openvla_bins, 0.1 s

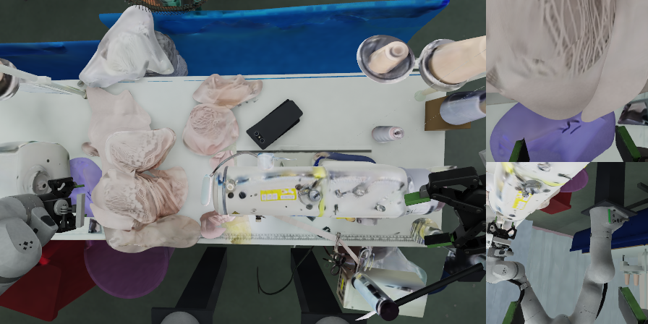R 293 102 482, -74 32 59, 54 81 23, 88. L -479 115 843, 17 -2 98, 6 100 1, 83. Camera 909, -6 6 -100

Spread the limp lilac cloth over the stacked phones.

128 128 128 128 128 128 255 124 134 135 129 130 130 242
